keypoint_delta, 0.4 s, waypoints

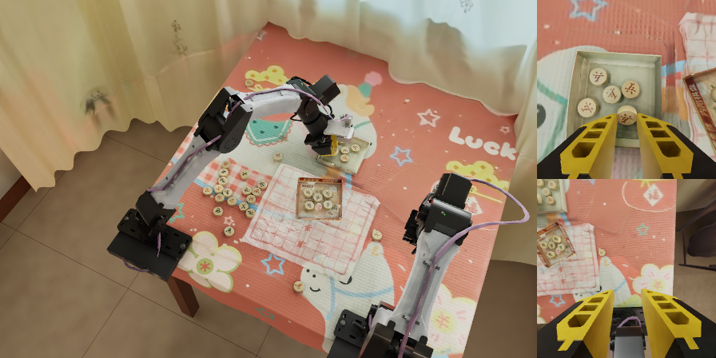R 339 997 453, 15 94 29, 89 0 -45, 34. L 183 1194 829, 51 84 -21, -36 -2 -93, 24. Camera 1223, 0 85 52, 100 0 0

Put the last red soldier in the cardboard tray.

R500500500496500502504500498 L501498500504499507499498493
